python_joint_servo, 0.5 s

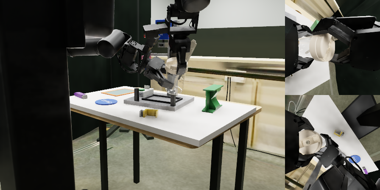R joints 12 -89 41 -149 47 20 40, 215 -202 183, 29 28 -91, 56 73 40, 83. L joints -8 21 -71 -110 -14 31 -8, 231 -189 130, 35 -80 -49, -92 -19 -34, 71. Camera -553 -718 276, 73 65 -21, 67 -75 0
right.servo_j([0.211, -1.558, 0.723, -2.601, 0.817, 0.353, 0.696])
right.gripper.move(0.083)
left.servo_j([-0.141, 0.360, -1.235, -1.919, -0.245, 0.534, -0.134])
left.gripper.move(0.071)

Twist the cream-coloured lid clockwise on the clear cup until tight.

right.servo_j([0.252, -1.638, 0.767, -2.543, 0.804, 0.375, 0.333])
right.gripper.move(0.068)
left.servo_j([-0.238, 0.334, -1.323, -1.967, -0.401, 0.717, -0.173])
left.gripper.move(0.056)
